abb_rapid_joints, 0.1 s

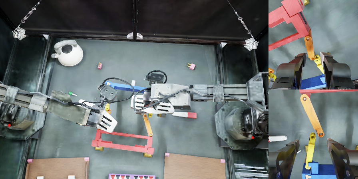R joints -4 9 9 1 72 93, 11 -77 133, 0 -2 -100, 12 99 -2, 53. L joints -9 2 18 13 67 -75, -18 110 138, 21 -9 -97, 48 88 2, 29. Camera -184 -12 924, 35 0 -94, 4 -100 1
T_ROB_R: MoveAbsJ [-4.2,8.7,8.9,1.2,72.4,93.3], vmax, fine, tool0;
T_ROB_R: g_MoveTo 53.4;
T_ROB_L: MoveAbsJ [-8.9,2.5,18.2,12.8,66.7,-75.2], vmax, fine, tool0;
T_ROB_L: g_MoveTo 28.8;

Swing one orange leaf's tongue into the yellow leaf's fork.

T_ROB_R: MoveAbsJ [-3.9,8.9,8.6,0.9,71.8,93.7], vmax, fine, tool0;
T_ROB_R: g_MoveTo 54.0;
T_ROB_L: MoveAbsJ [-9.3,0.9,15.8,13.1,68.5,-74.8], vmax, fine, tool0;
T_ROB_L: g_MoveTo 29.7;
